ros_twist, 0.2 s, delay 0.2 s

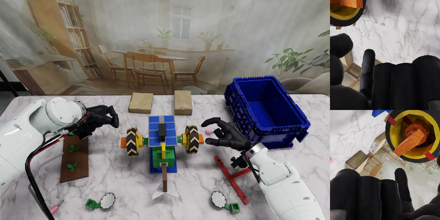R 511 -161 128, -4 100 1, -99 -4 13, 55, tips -32 -120 203, -19 -188 200, -30 -137 94, -13 -136 82, 2 -128 80. L 552 163 138, -16 -86 -49, 74 23 -64, 27, tips -33 149 185, -22 173 181, -29 139 86, -18 136 76, 1 130 70. Camera 86 -10 715, 68 0 -73, -1 -100 0

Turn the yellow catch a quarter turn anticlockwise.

right_twist: {linear: {x: 0.000, y: 0.000, z: 0.000}, angular: {x: 0.00, y: 0.00, z: 0.00}}
right_gripper: {position: 0.058}
right_thumb: {thumb_x: 0.000, thumb_y: 0.000, thumb_z: 0.000}
right_index: {index_x: 0.000, index_y: 0.000, index_z: 0.000}
right_middle: {middle_x: 0.000, middle_y: 0.000, middle_z: 0.000}
right_ring: {ring_x: 0.000, ring_y: 0.000, ring_z: 0.000}
right_little: {little_x: 0.000, little_y: 0.000, little_z: 0.000}
left_twist: {linear: {x: 0.012, y: -0.002, z: 0.018}, angular: {x: 0.11, y: -0.29, z: -0.13}}
left_gripper: {position: 0.026}
left_thumb: {thumb_x: 0.000, thumb_y: 0.000, thumb_z: 0.000}
left_index: {index_x: 0.000, index_y: 0.000, index_z: 0.000}
left_middle: {middle_x: 0.000, middle_y: 0.000, middle_z: 0.000}
left_ring: {ring_x: 0.000, ring_y: 0.000, ring_z: 0.000}
left_little: {little_x: 0.000, little_y: 0.000, little_z: 0.000}
